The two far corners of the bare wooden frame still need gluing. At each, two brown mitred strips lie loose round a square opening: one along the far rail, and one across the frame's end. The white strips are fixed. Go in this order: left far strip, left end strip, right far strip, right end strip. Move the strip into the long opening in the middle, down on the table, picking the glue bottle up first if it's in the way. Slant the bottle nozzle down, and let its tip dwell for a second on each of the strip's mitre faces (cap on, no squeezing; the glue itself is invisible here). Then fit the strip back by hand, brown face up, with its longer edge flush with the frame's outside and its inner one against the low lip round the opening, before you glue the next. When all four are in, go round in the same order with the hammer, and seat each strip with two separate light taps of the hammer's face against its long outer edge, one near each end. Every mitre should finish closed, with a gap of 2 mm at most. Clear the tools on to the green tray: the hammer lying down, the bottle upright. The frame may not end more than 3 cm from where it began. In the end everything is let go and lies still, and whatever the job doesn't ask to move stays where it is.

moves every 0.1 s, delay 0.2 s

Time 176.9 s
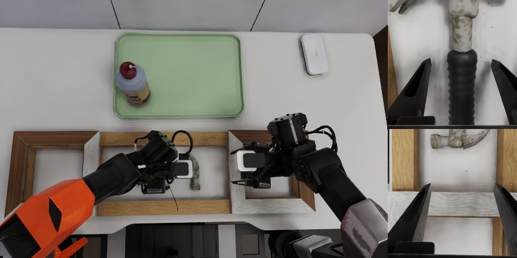C577 R531697268436577500500500600066 L492721266537593501503500400066

hold
L497486499
L494471500
L486465502501500500500
L478467503
L477474503501499501500
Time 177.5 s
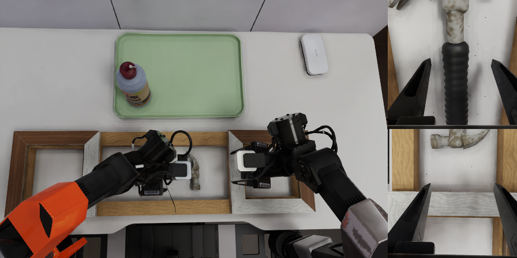C577 R531697268436577500500500600066 L490716265536593499502498400066

L473480503
L468486503501499501500
L462488502500499502500
L475492501
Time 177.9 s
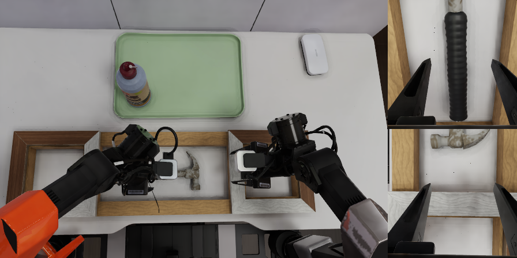C577 R531697268436577500500500600066 L480707265535594499501499400066

R492503499 L475492501
R484506499 L469491501
R480508497500499499500 L462489501500498501500
R487506497 L475492501
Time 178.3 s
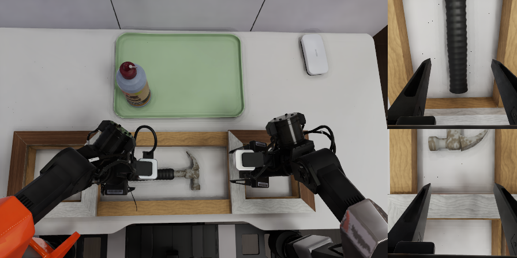C577 R529697268435576501501499600066 L469704265533594499500499400066

R483508497 L475492501
R476511498499499499500 L469491500
R470513496 L462490501499498500500
R480511497 L475492501
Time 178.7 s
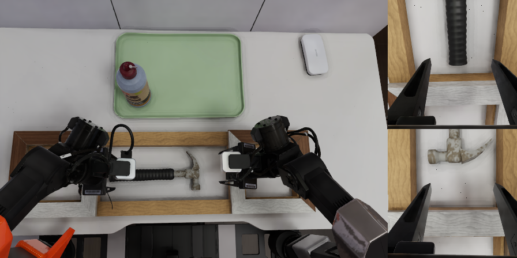C577 R522699268436577502501498600066 L458701265533595499500499400066

R480511497 L475493501
R475512497 L470491501
R469514495 L463490502500497499500
R480511496 L476492502500497499500
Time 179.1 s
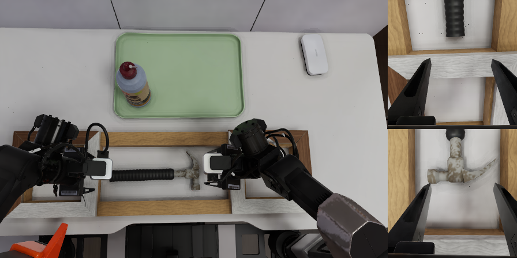C577 R513702267436577501501499600066 L446698265533595497500497400066

R482511497 L476493502500497499500
R480510499 L474493501
R478510497 L473493502500497499500
R482509498 L479494502500497498500
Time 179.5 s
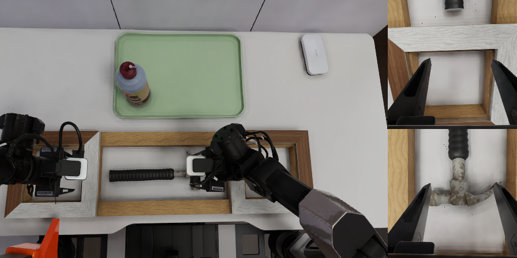C577 R505706266436577501500499600066 L435695264534594498500498400066

R487506499 L485496501
R490505500500500500500 L487498501
R491504500 L489498501
R492504499 L490498502
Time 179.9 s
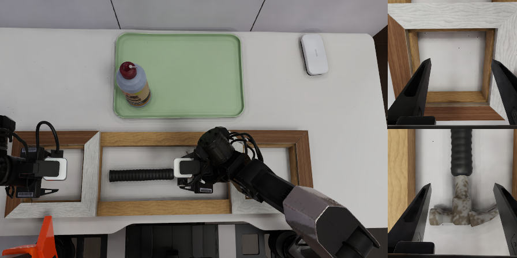C577 R499708266436577500500500600066 L428693264536593499502499400066

R493504499 L491498502500499499500
R493503500 L491499501
R493502500500500501500 L491499501
R492502499 L492498501
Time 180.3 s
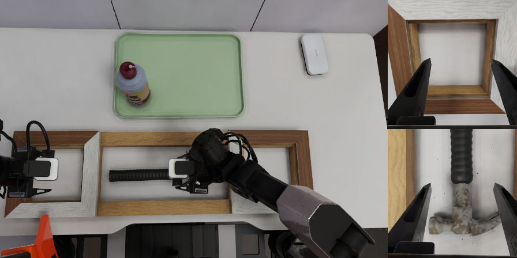C577 R496710265436577500500499600066 L424692264536593500502499400066

R495502499 L494499501
R498502499 L497500501
hold
hold
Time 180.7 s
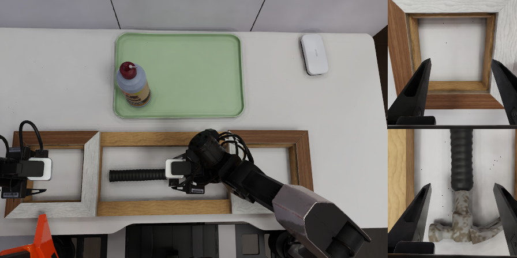C577 R494710265435576500500499600066 L422691264537593500502499400066

hold
hold
hold
hold
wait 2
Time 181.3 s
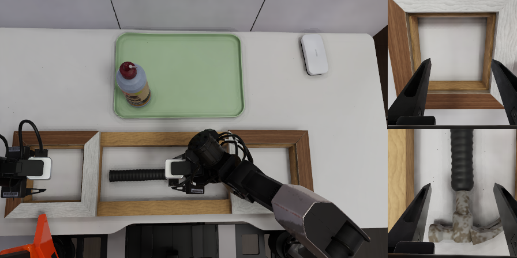C577 R494710265435576500500500600066 L422691264537593500502499400066

R496508500
R491516501500499500500
R491523499
R492526499498498499500
R494522498
R495519498
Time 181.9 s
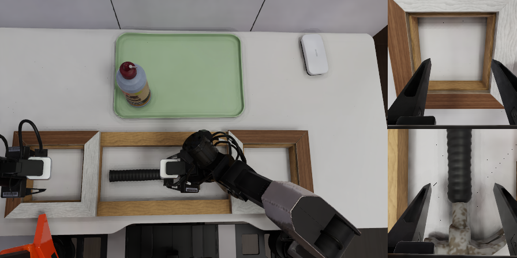C577 R490714266434575501499498600066 L422691264537593500502499400066

R498512497499499499460
R501506498499500499460
R501502498499500499460
R501501499500500500467
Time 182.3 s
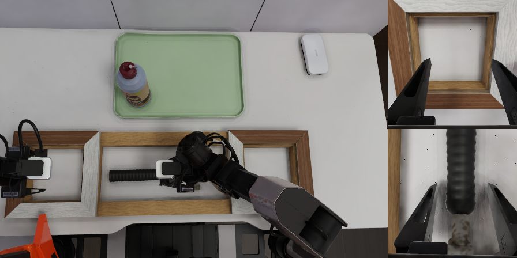C577 R488720266435576499498499600043 L422691264537593500502499400066

R501501499500500500468
R501501499500500500468
R501501499500500500468
hold
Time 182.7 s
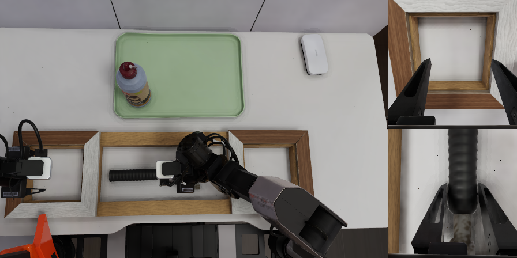C577 R488720266435576499498499600033 L422691264537593500502499400066

hold
R502490499
R502479499
R501469499
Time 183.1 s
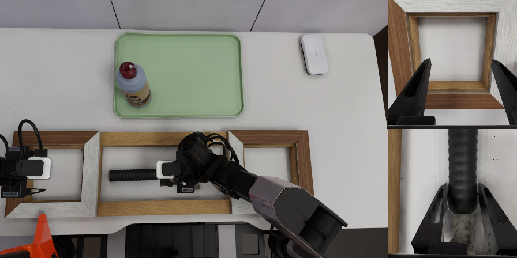C577 R488720266435576499498499600033 L422691264537593500502499400066

R498460502
R494456504503499505490
R493457504504499506490
R494469504503499505490
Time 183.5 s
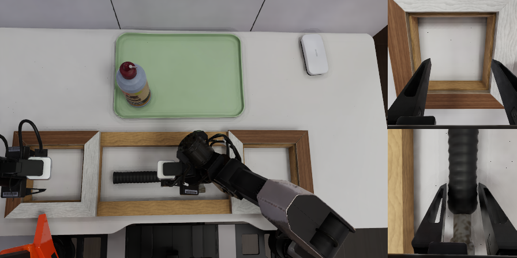C577 R491714264439580497499503600033 L422691264537593500502499400066

R494480503503499505490
R494486503503499504490
R495487503502499504490
R495488503502500504490
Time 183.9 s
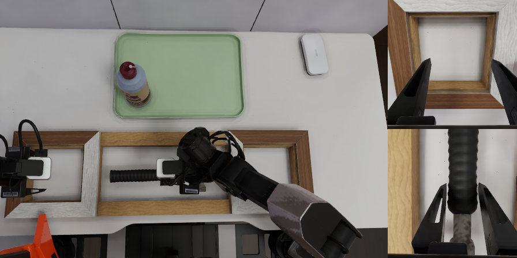C577 R491708264439579497499502600033 L422691264537593500502499400066

R494488503503500505490
R495489503502499504490
R498493500
R500497501
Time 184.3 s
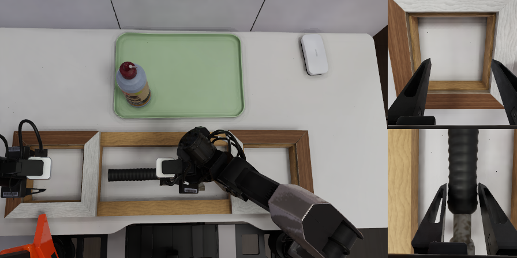C577 R490706265437577498498501600033 L422691264537593500502499400066

R500499501
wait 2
R508498512502500501490
R517495524505501502490
R523494533505503502490
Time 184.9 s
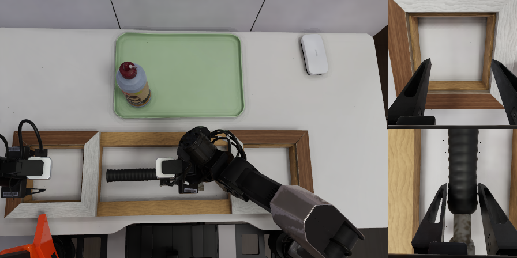C577 R490705265436576498496500600033 L422691264537593500502499400066

R524494533505503502490
R523494531505502502490
R523494531505502502490
R523494532505502502490
